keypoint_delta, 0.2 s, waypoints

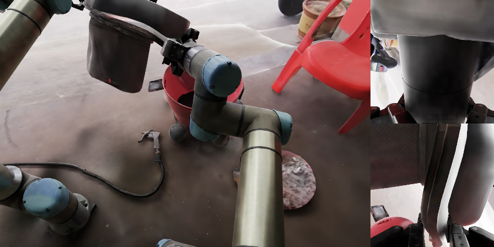R -26 450 614, -33 38 86, 40 -77 50, 30. L -301 403 837, 56 68 48, -42 73 -54, 73. Camera 975, 0 81 59, 100 0 0

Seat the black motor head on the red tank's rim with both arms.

R521500500518473518493517488 L522502500524463529487519483
